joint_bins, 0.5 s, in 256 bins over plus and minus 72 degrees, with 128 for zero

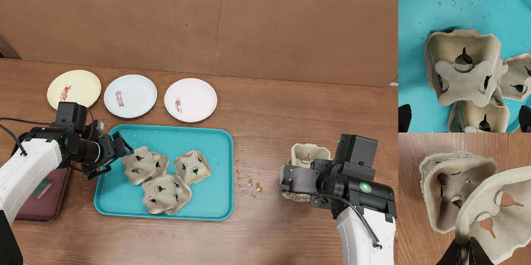R joints -13 73 63 -54 1 -99, 295 -319 197, 43 -12 -90, 90 -5 43, 8. L joints 2 95 64 -44 26 -31, 344 186 112, 24 -44 -87, 42 -76 50, 86. Camera 51 -42 847, 47 2 -88, 7 -100 2

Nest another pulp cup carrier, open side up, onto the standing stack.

128 128 128 128 128 128 0 128 128 128 128 128 128 233
